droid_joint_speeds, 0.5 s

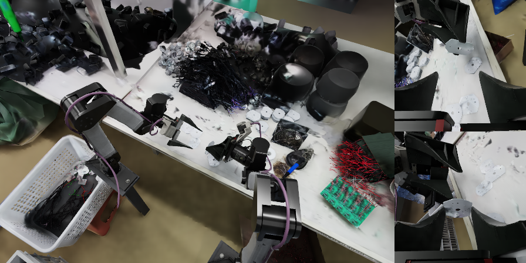R joints 28 108 44 49 -57 30, 281 13 117, 7 99 -14, 72 -15 -68, 47. L joints -13 91 23 49 70 47, 272 91 117, 10 -99 -11, -87 -4 -49, 76. Camera -92 -187 908, 43 31 -85, 59 -81 0

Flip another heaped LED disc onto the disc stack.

[0.08, -0.26, 0.21, -1.06, 0.41, -0.55, 0.58, 0.14, -0.27, 0.33, -1.43, -0.24, 0.22, 0.14]
